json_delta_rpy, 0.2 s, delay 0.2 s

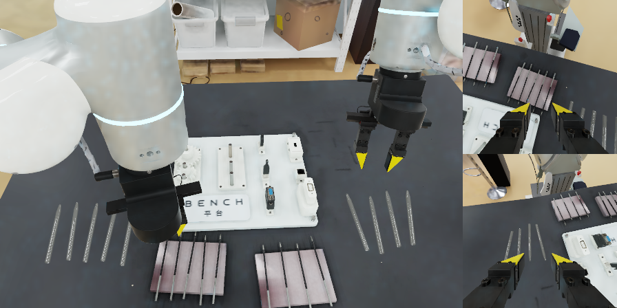R 564 -242 127, -35 4 -94, 19 98 -3, 41. L 441 135 111, -8 -2 -100, -27 96 0, 33. Camera 182 24 592, 66 0 -75, -1 -100 -1

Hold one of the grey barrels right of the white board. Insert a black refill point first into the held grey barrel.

{"right": {"position": {"x": -19.0, "y": 5.3, "z": -17.1}, "rotation": {"roll": 0.5, "pitch": -7.6, "yaw": 3.4}, "grip": 0.48}, "left": {"position": {"x": -7.5, "y": -4.0, "z": -9.9}, "rotation": {"roll": 0.0, "pitch": -0.9, "yaw": -3.8}, "grip": 0.37}}
